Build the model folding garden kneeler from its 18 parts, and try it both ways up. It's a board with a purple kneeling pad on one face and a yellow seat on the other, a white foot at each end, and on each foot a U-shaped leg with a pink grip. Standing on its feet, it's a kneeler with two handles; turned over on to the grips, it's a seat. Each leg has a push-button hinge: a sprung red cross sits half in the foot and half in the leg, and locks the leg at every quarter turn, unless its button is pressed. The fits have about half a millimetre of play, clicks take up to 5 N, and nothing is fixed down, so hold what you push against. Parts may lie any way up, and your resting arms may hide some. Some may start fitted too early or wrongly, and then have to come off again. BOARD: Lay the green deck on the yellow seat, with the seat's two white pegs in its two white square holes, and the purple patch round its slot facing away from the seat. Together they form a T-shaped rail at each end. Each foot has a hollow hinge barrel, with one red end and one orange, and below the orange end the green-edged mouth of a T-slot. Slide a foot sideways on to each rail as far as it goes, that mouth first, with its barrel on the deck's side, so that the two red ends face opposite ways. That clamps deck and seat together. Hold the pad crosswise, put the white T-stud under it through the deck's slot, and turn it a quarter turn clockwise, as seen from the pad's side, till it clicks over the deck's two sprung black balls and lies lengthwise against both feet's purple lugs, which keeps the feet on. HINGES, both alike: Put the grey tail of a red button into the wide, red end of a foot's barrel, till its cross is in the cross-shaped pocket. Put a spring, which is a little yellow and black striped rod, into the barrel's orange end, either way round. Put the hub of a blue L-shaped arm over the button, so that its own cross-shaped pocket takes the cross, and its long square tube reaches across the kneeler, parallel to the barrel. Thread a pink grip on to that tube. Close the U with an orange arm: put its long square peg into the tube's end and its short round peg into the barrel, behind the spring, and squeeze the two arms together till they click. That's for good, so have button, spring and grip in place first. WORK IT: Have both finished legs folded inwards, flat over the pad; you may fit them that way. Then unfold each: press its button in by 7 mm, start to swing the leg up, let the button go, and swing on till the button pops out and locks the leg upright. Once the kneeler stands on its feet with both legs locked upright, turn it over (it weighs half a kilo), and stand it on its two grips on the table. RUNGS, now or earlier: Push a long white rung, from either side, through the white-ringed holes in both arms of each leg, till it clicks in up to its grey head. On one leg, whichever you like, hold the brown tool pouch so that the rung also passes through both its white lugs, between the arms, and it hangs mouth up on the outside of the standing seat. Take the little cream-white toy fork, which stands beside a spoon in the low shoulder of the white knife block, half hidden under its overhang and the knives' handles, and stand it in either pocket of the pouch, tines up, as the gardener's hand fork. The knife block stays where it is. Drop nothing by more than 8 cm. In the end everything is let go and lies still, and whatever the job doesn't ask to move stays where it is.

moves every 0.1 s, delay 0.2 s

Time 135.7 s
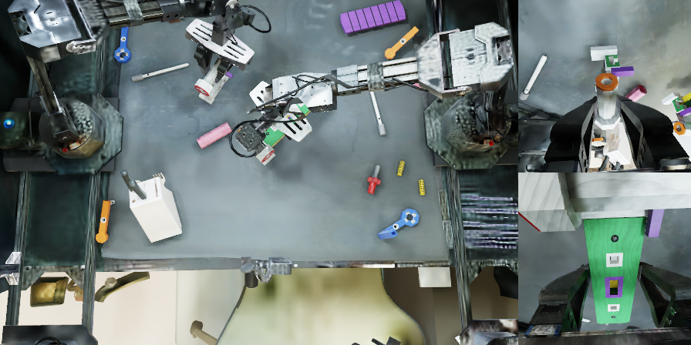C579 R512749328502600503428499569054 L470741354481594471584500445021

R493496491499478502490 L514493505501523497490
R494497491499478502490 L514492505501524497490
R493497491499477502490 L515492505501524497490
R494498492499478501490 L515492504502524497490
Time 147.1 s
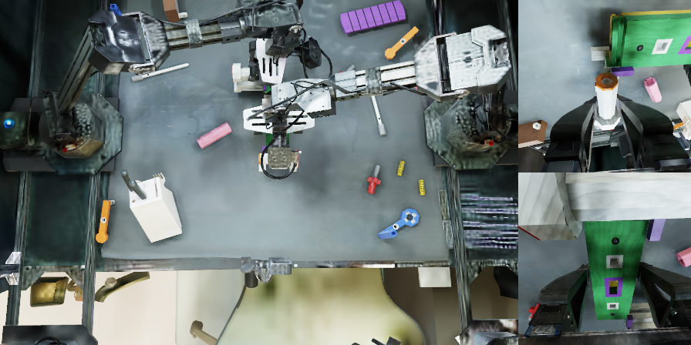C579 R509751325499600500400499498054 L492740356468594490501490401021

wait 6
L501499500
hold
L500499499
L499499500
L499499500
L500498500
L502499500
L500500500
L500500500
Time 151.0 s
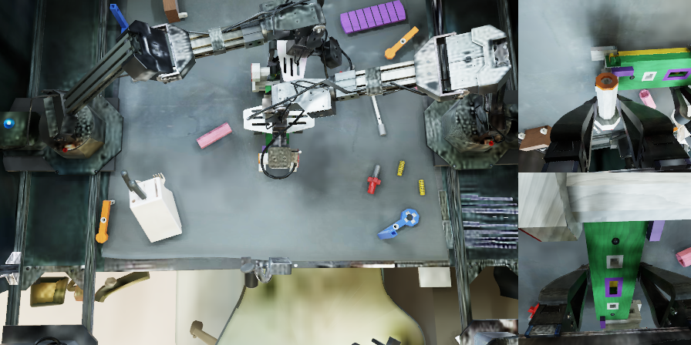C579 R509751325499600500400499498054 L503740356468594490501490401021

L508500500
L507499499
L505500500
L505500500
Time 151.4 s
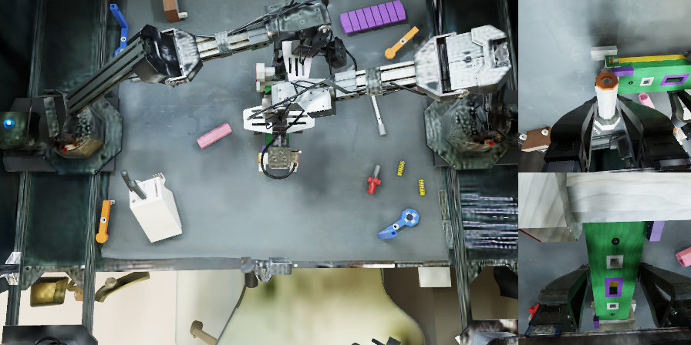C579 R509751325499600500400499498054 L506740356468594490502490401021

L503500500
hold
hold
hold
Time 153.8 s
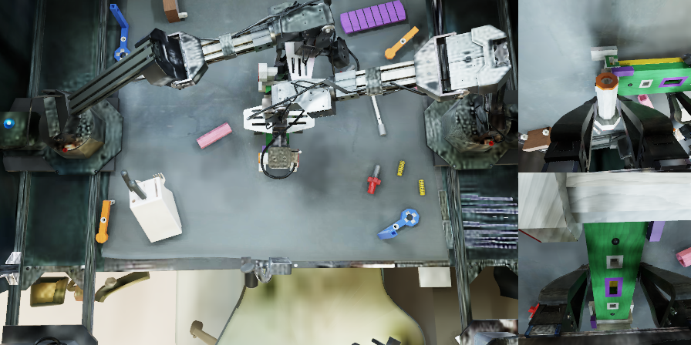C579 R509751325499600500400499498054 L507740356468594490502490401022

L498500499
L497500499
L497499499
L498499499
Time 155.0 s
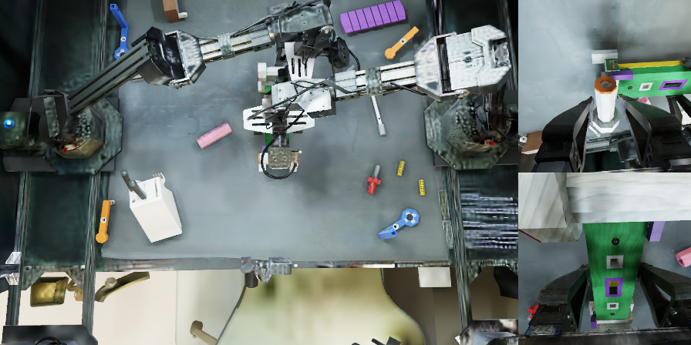C579 R509751325499600500400499498054 L508740356471595490502490400032

L506481504500499488500
L503490505499499494500
L501494506499499497500
L500496506
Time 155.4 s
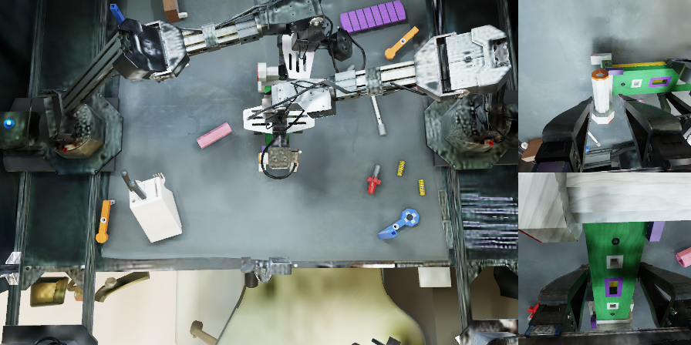C579 R509751325499600500400499498054 L510734355485598491500491400032

L501496505
R500502501 L501496504
R500504500 L501496504
R500508500502500499490 L501496504
R500511500 L501496503
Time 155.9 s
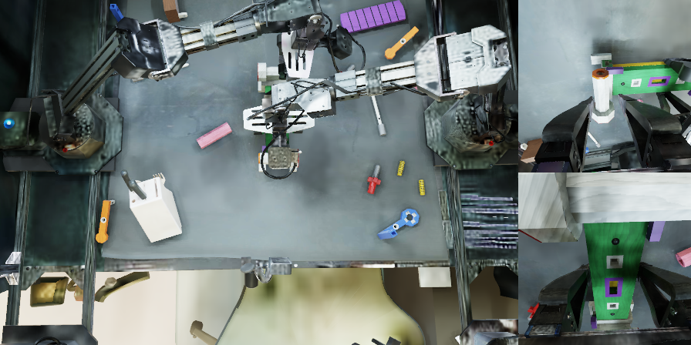C579 R509751325499600500400499498054 L510734356486598490501490400032

R501516499503500499490 L501496501
R501516499503500499490 L502497501
R503516499502499498490 L501498500
R504516500502499497490
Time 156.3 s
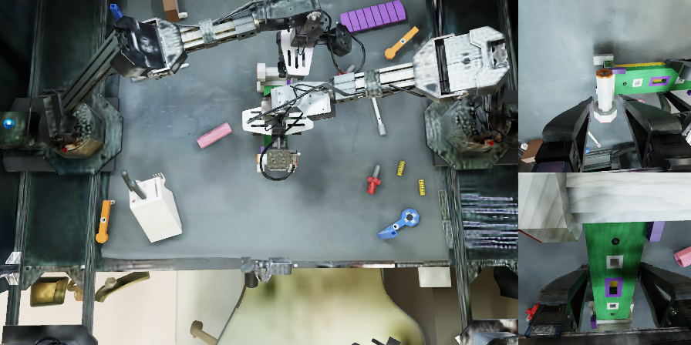C579 R508752325498600503400498498054 L510733357487599490501490401032

R504515500502500498490
R504515500
R504514500
R505514499502499497490
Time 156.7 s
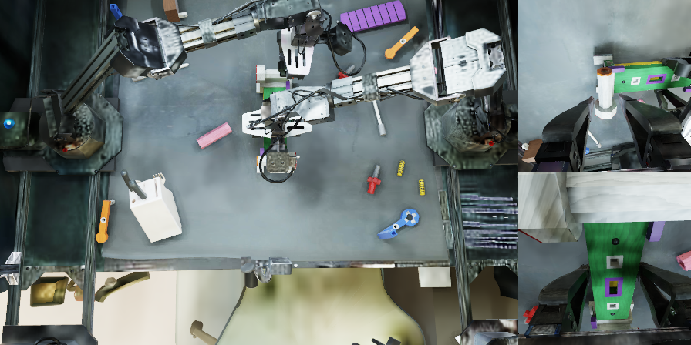C579 R508754325497600505400497498054 L511732357487599490501490400032

R505514500502500497490
R505512499501500497490
R504510500
R504510501
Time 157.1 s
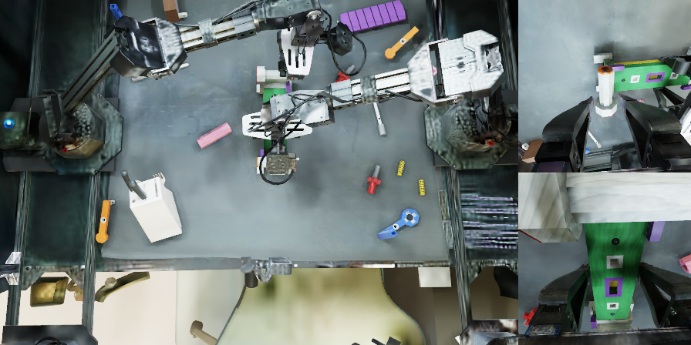C579 R508756325498600506400498498054 L511732357487599490501490400032

R505510501
R504509501
R504508501
R503507501
R503505500
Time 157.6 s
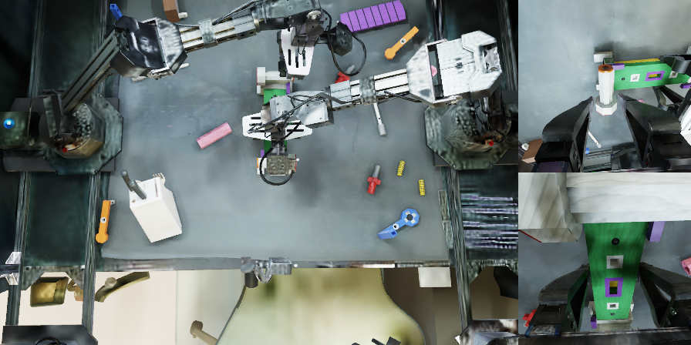C579 R508757325499600506400499498054 L511732357487599490501490400032

R501502500
hold
hold
hold
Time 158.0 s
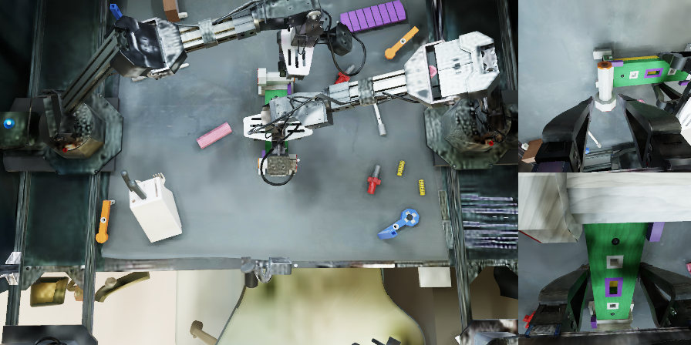C579 R509758325500600507400500498054 L510733357487599490501490400032

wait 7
R500500500500500500514
R500500500500500500510
R500500500500500500509
hold
hold
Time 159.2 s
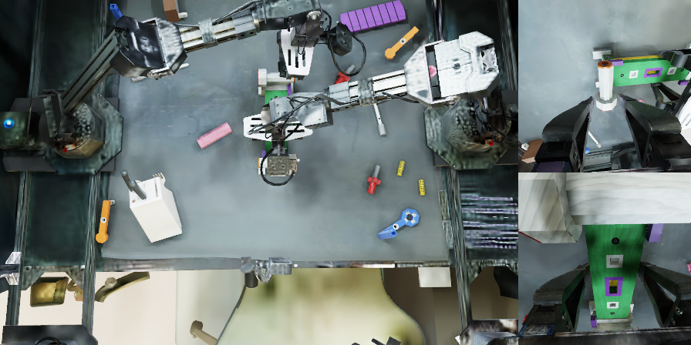C579 R509758325500600507400500498061 L510733357487599490501490400032

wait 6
R500494500
R500488499
R503474495
R504462492
R510456486500500503500
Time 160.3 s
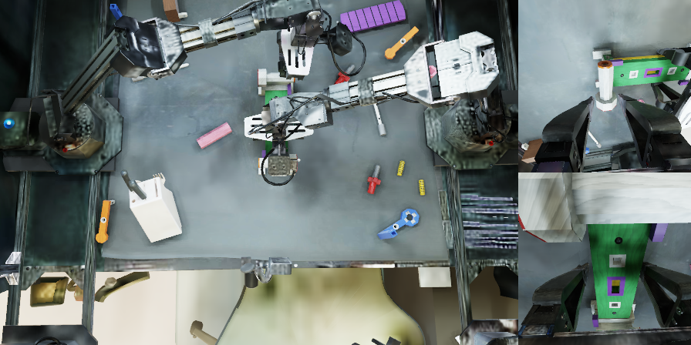C579 R510758325502600507400502498062 L510733357487599490501490400032

R516458481499500504500
R522464479
R527468482499504501500
R531470487499507501500
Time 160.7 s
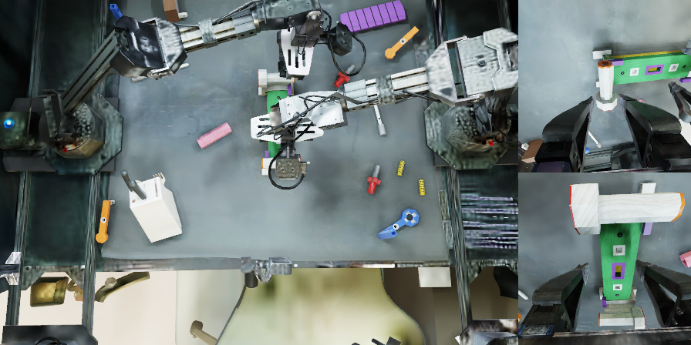C579 R515746320500600507400501498062 L510733357487599490501490400032

R533470490499508501500
R522479494499505501500
R524481496499507501500
R530481500499510501500
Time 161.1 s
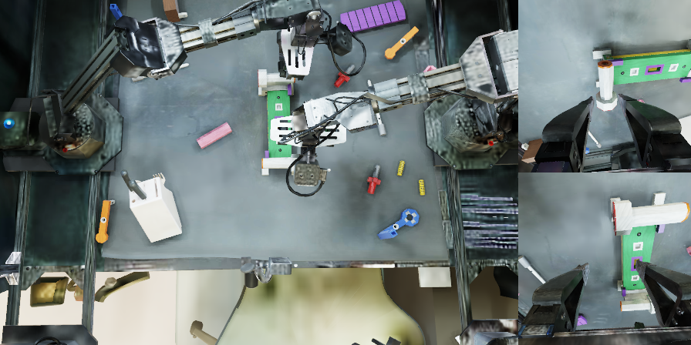C579 R525737316500600507400500505062 L510733357487599490501490400032

R535476500499511501500
R525482500499507501500
R526484502499508500500
R531484506499510500500
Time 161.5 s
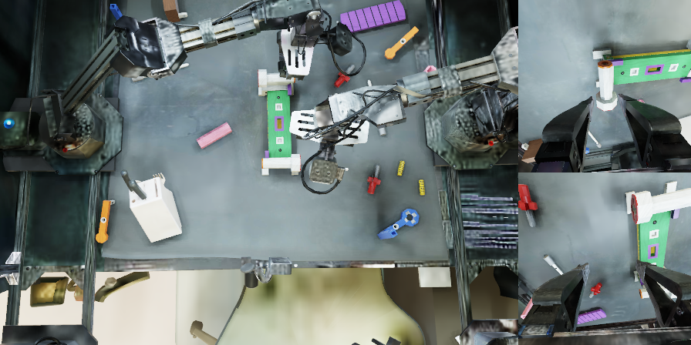C579 R534730316500600506401499516062 L510733357487599490501490400032

R536481509499512500500
R525487508499509500500
R525489512499509500500
R529489517499512500500
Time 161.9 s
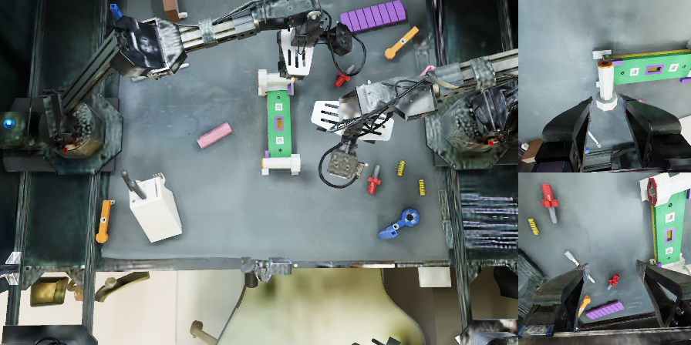C579 R544724317500600506404498527062 L510733357487599490501490400032

R534486520499514501500
R524490515500510500500
R524492517500510500500
R527494521499511499500
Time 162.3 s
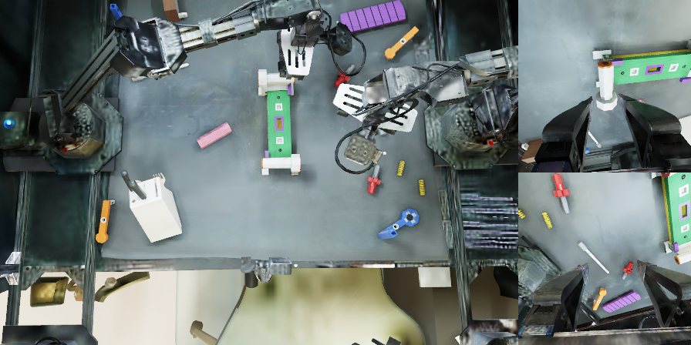C579 R554719322499600505408497538062 L510733357487599490501490400032

R531492527499514500500
R523495520499511499500
R522498521499511499500
R524499525499511499500
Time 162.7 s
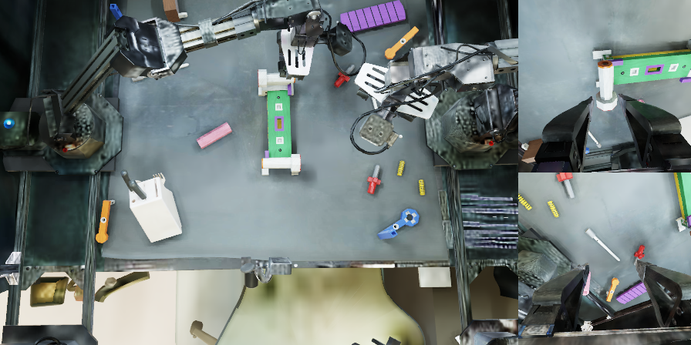C579 R563716329499600505413497549062 L510733357487599490501490400032

R527498531499514499500
R520499523499510499500
R518501525499510499500 L501497496502500499529
R519502528499511499500 L500494493504500498529
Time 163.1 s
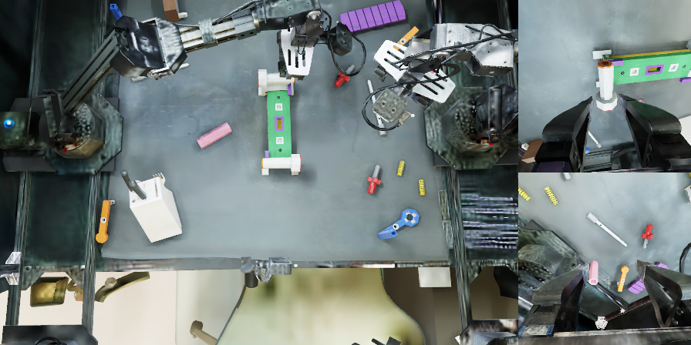C579 R571714337499600504421497561062 L510733357487599490501490400032

R523503536499514498500 L501491490506501497517
R517504527499511498500 L501493489504501498500
R514506527499510499500 L502492481507502498500
R514507531499510499500 L501490475510502497500
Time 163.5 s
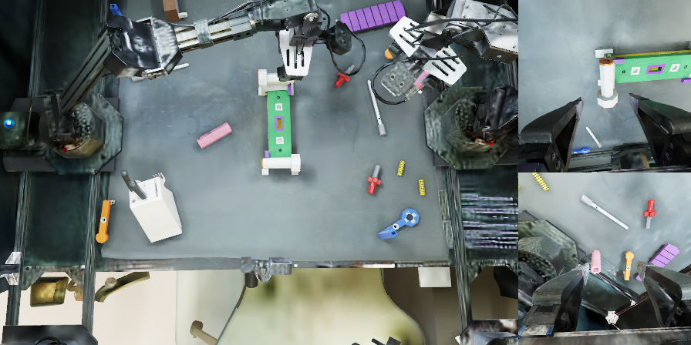C579 R578714347499600504429496570062 L510731356489599494501494400060

R516508538498514499500 L502487469512503495500
R512508529498511499500 L503490474509503496500
R508510529498511499500 L502493472509502497500
R506512533498511499500 L501495471511501497500
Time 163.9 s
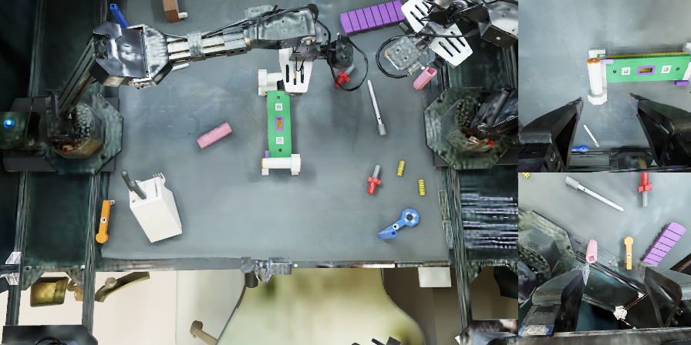C579 R582715358499600504439496579062 L511727349493600505499505400060

R507514540498513499500 L501494465513502495500
R504509532499510500500 L501496469510503496500
R500510532499510501500 L501497468510503497500
R497513535499511501500 L501499468511501497500
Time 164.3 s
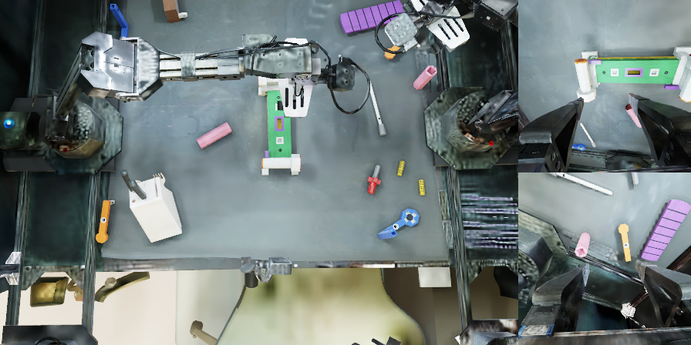C579 R585719368501600503449498586062 L512724339497598518498518402060

R497515542499513501500 L502499464513501496500
R498511532500510500500 L501500469510502497500
R494513531500509501500 L501502468510503496500
R490517534499510501500 L501505467511502496500
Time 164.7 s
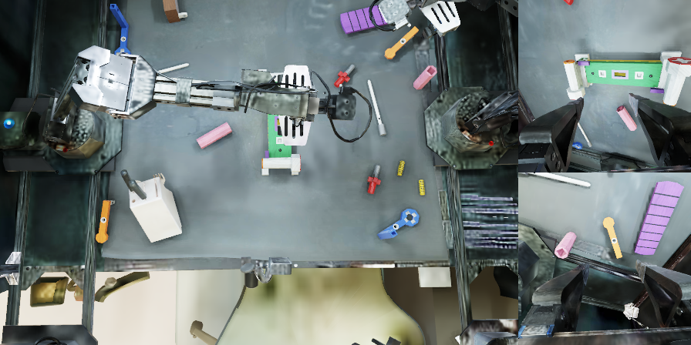C579 R585723378500600502460498592062 L512723328501595530498530405060

R489520539499512501500 L501505463513501496500
R493514529499509501500 L501506469510502498500
R488516525500506500500 L502512469511502498500
R482520526500505500500 L504514469512502496500
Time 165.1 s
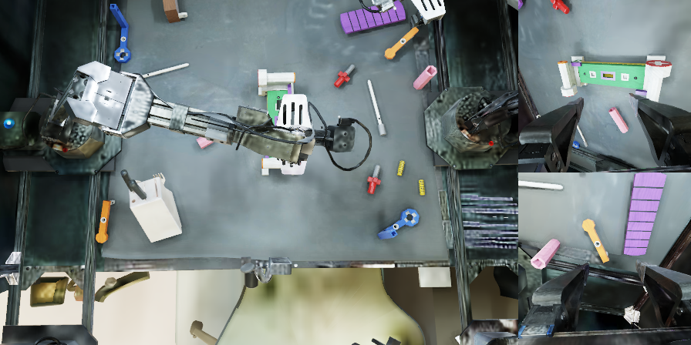C579 R582729388500600501470499595062 L513722317507591541498541409060

R477524529500504501500 L504517465514502496500
R482517521 L503514470510502497500
R484517516 L502516471511502497500
R485518513 L503517475513501496500
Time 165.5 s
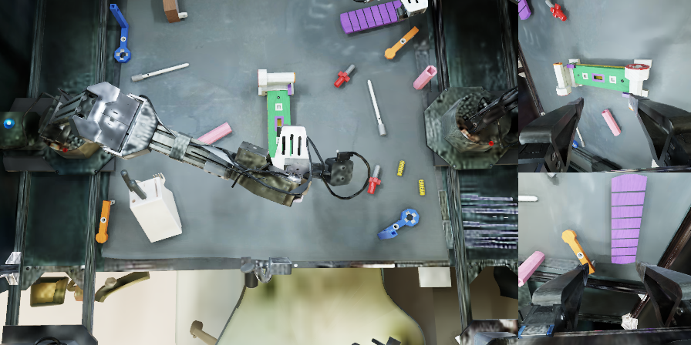C579 R577736396500600501475499597062 L513725307511585551498552414060

R486518514 L503519476513501496500
R488514511 L503516477511502497500
R491510508 L503517483509502497500
R494507505 L504518492508501497500
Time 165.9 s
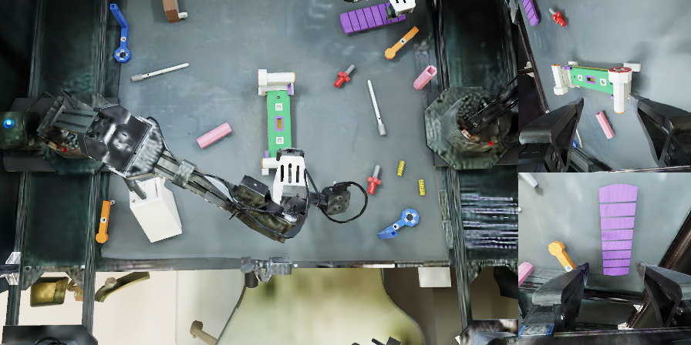C579 R573742399500600501475499597062 L514729299515578561499562421060

R496506504 L503518496507500498500
R497505504 L503517497506500499500
R498505502 L502515496505500499500
R498504501 L501511495504501499500
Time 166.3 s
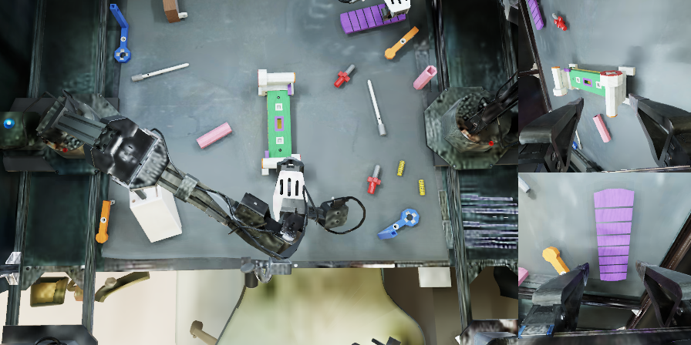C579 R571744400500600501475499597062 L515732296517573566500567426060

R499503501 L502510497503501499500
R499503500 L503510499
R499503500 L502512501
R499503500 L501514502
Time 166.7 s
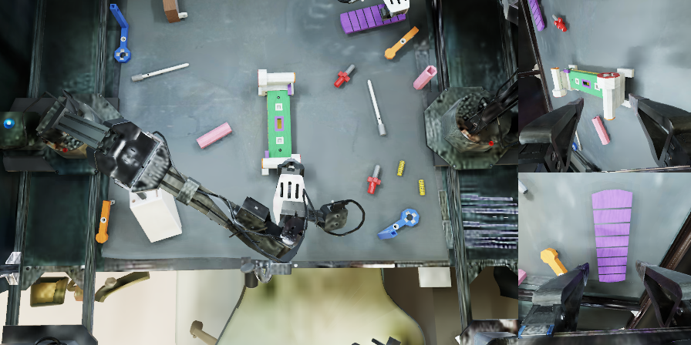C579 R571745401500600502475498597062 L515734296518572567500569427060

L501513503503500500500
L500511502503500500500
L500510503503499500500
L499509501
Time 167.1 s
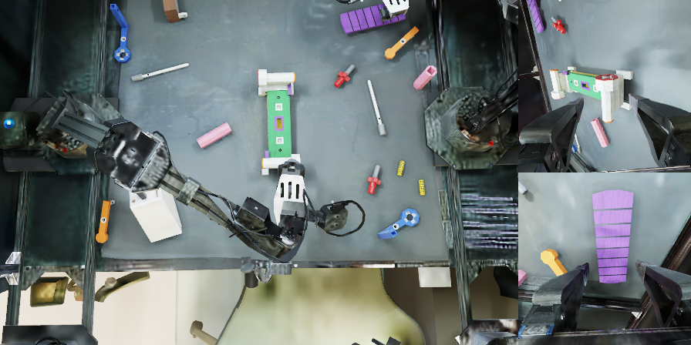C579 R571745401500600501476499597062 L516735296519572567500568427060

L500509501
L500509501
L499507501
L499504500
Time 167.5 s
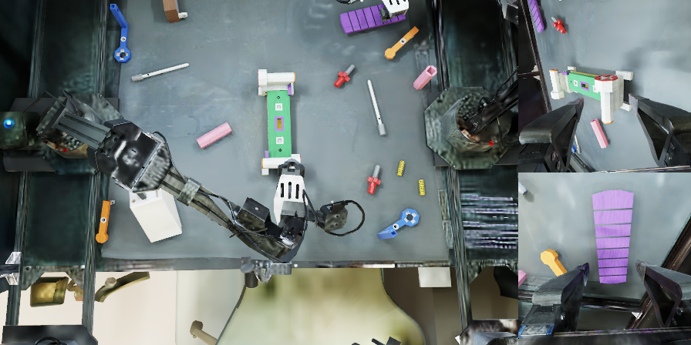C579 R571745401500600501476499597062 L516736296519571568501569428060

L500503500
hold
hold
hold
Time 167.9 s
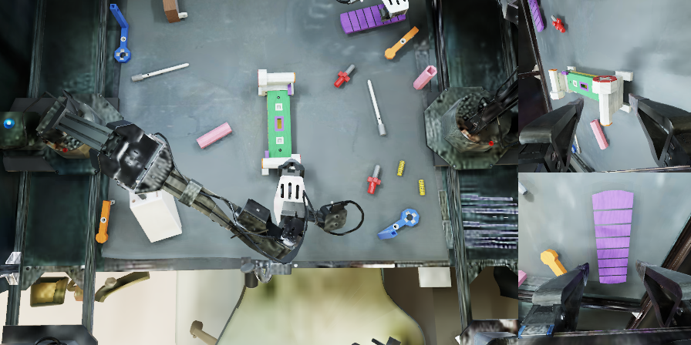C579 R571745401500600501476499597062 L516738296518570569501570429060

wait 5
R499502502 L501501503
R499504502 L503504505
R498508503501499500500 L505510510500500501500
R498510502 L506513514
R499509502 L505513515
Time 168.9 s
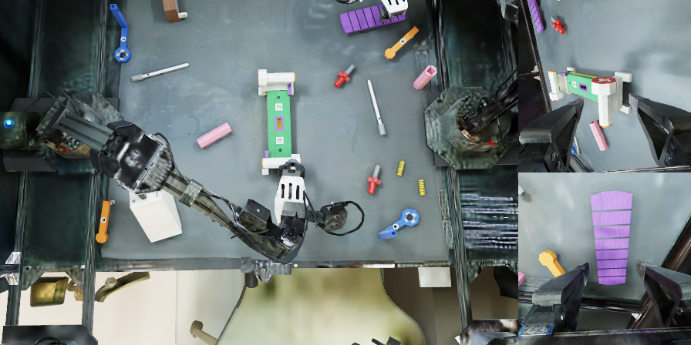C579 R571746401499600501476499597062 L516738296519570569501570429060

R501509499 L503512514
R501509498 L501511512
R502509498 L501510510
R502508496 L501507508
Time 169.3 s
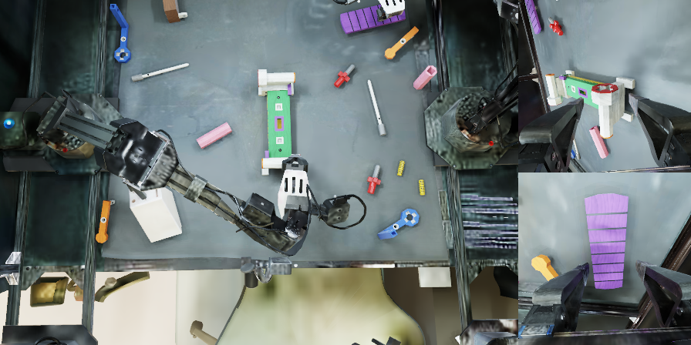C579 R570748403499600503475497597062 L518741300519570569500570429060

R503509495 L500508509
R503509495 L500507508
R503510495 L500507508
R504509495 L500506508
